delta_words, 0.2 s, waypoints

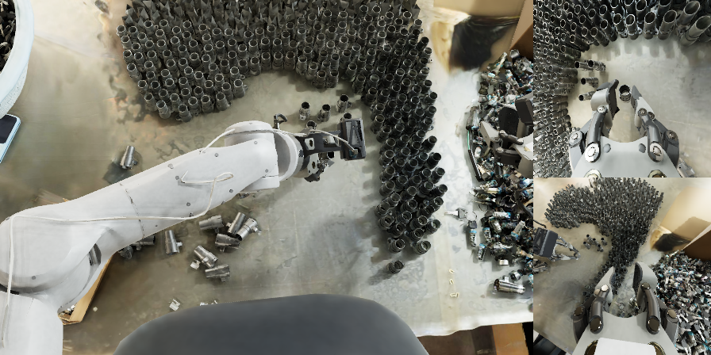R 363 690 315, -40 50 77, 89 0 45, 31. L 116 858 322, 57 76 31, 13 29 -95, 19. Camera 935, 0 95 31, 100 0 0

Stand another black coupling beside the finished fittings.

R right 0 L right 15 down 3 away 13 tipnear 1 ccw 5 tipright 9 close 19
